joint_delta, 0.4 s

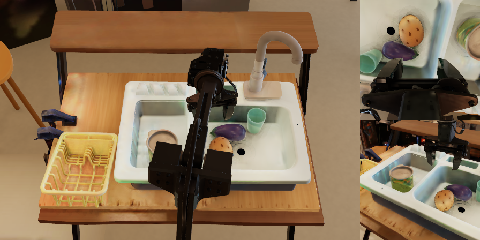R joints -12 6 5 -1 76 -18, 325 -74 135, 2 -2 -100, -10 99 -2, 51. Camera -229 -3 847, 60 -1 -80, -3 -100 -1

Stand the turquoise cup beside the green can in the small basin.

R369640320507539454501
